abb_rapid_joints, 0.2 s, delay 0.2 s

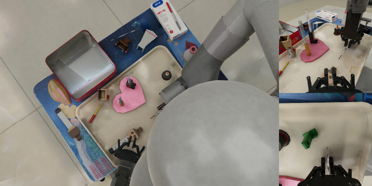R joints 52 24 -125 -93 -127 -50 11, 174 -103 12, 0 0 -100, -100 -2 0, 9. L joints 8 43 80 -74 -13 -43 21, 141 79 73, 59 -73 -34, -78 -63 0, 9. Camera 107 74 1241, 13 -9 -99, -59 -81 0
T_ROB_R: MoveAbsJ [51.9,23.6,-125.4,-93.0,-126.7,-49.9,10.7], vmax, fine, tool0;
T_ROB_R: g_MoveTo 9.2;
T_ROB_L: MoveAbsJ [7.9,43.5,79.7,-73.5,-12.9,-42.5,20.7], vmax, fine, tool0;
T_ROB_L: g_MoveTo 8.8;

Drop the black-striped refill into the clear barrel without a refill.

T_ROB_R: MoveAbsJ [52.5,22.6,-127.1,-92.1,-125.3,-48.5,11.1], vmax, fine, tool0;
T_ROB_R: g_MoveTo 8.4;
T_ROB_L: g_MoveTo 8.2;
